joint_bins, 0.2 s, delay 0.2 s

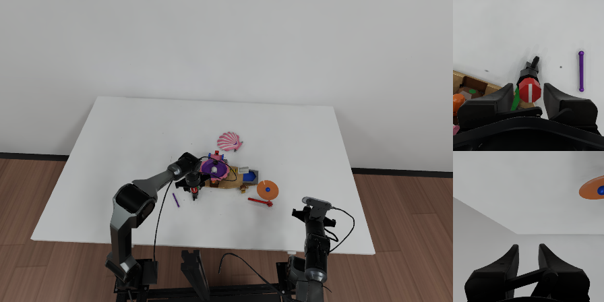R joints -16 34 -15 -1 22 2, 207 -362 175, 77 -26 -58, 29 96 -5, 23. L joints -36 113 -79 2 59 -51, 328 95 74, 5 2 -100, -30 95 0, 37. Camera -156 -22 1053, 57 -2 -82, 1 -100 3

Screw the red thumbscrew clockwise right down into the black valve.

128 128 128 128 128 128 59 128 128 127 129 129 127 76
